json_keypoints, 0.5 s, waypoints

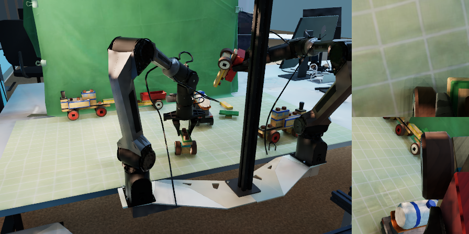R 278 -166 294, 67 67 -33, 73 -51 45, 52. L 189 86 80, 24 -8 -97, -22 -98 3, 31. Camera -689 424 499, 88 -31 -36, -33 -94 0
{"right": {"points": [197.6, -246.0, 333.0, 251.7, -147.7, 277.4, 304.1, -184.4, 309.7]}, "left": {"points": [159.6, 96.0, 195.9, 183.3, 61.0, 80.7, 194.4, 111.0, 79.2]}}

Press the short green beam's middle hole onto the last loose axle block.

{"right": {"points": [197.6, -246.0, 333.0, 256.0, -150.8, 280.0, 299.8, -181.4, 307.1]}, "left": {"points": [161.6, 97.4, 185.7, 186.7, 67.8, 70.5, 194.9, 106.3, 69.1]}}
